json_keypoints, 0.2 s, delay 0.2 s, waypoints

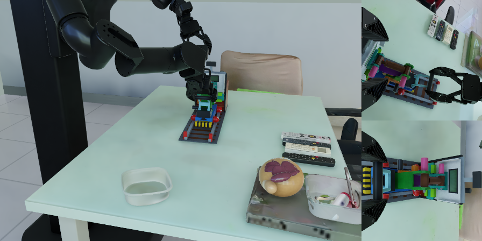R 373 139 140, -4 77 -64, 100 6 0, 64. L 322 312 274, 49 -37 -79, -84 -45 -31, 66. Camera 648 -1114 556, -26 89 -37, 96 28 0
{"right": {"points": [377.9, 47.3, 216.7, 330.9, 136.9, 139.9, 414.5, 141.5, 139.7]}, "left": {"points": [263.3, 356.8, 368.8, 286.6, 293.0, 261.0, 358.3, 331.3, 287.8]}}

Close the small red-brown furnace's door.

{"right": {"points": [378.8, 46.6, 215.8, 351.3, 137.1, 138.8, 394.3, 139.7, 138.7]}, "left": {"points": [309.9, 385.4, 386.1, 301.7, 333.2, 270.1, 382.9, 354.9, 286.2]}}
